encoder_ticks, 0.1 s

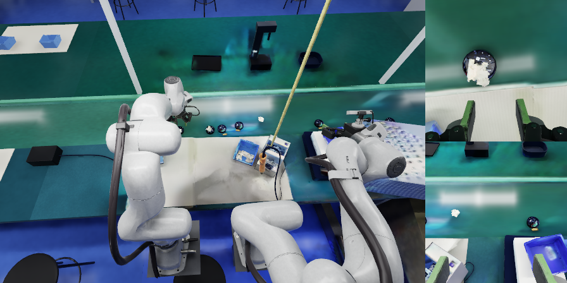R joints 3 -57 -57 -152 -1 154 -53, 352 -546 390, 84 1 -55, 1 -100 0, 86. L joints 0 23 -5 -113 3 136 0, 609 144 106, -1 0 -100, -9 -100 0, 45. Camera -178 6 1176, 52 -3 -85, -6 -100 0
2081,1404,1396,313,2034,3800,1443,86,2047,2315,1992,762,2084,3595,2044,45

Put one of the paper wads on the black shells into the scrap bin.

2081,1404,1396,313,2034,3800,1443,86,2069,2339,1999,789,2076,3597,2124,44
